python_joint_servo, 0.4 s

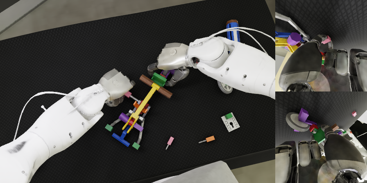R joints 86 -34 -24 68 -97 -2 25, 493 -88 57, -16 21 -96, -77 -64 -1, 45, tips -47 -71 198, -46 -129 200, -20 -77 100, 0 -78 94, 18 -84 82. L joints 88 -29 -35 76 -105 -15 4, 483 49 24, 10 -13 -99, 72 -68 16, 15, tips -41 84 191, -41 109 192, -22 77 101, -3 78 96, 16 84 85. Camera 239 62 940, 25 -6 -97, -24 -97 0
right.servo_j([1.509, -0.602, -0.424, 1.184, -1.702, -0.033, 0.429])
right.gripper.move(0.045)
right.move_thumb(-0.047, -0.071, 0.198)
right.move_index(-0.046, -0.129, 0.200)
right.move_middle(-0.020, -0.077, 0.100)
right.move_ring(0.000, -0.078, 0.094)
right.move_little(0.018, -0.084, 0.082)
left.servo_j([1.537, -0.503, -0.614, 1.332, -1.828, -0.267, 0.072])
left.gripper.move(0.015)
left.move_thumb(-0.041, 0.084, 0.191)
left.move_index(-0.041, 0.109, 0.192)
left.move_middle(-0.022, 0.077, 0.101)
left.move_ring(-0.003, 0.078, 0.096)
left.move_little(0.016, 0.084, 0.085)

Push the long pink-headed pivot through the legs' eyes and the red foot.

right.servo_j([1.508, -0.600, -0.427, 1.183, -1.704, -0.030, 0.428])
right.gripper.move(0.000)
right.move_index(-0.046, -0.128, 0.200)
left.servo_j([1.539, -0.503, -0.615, 1.349, -1.831, -0.262, 0.057])
left.gripper.move(0.000)
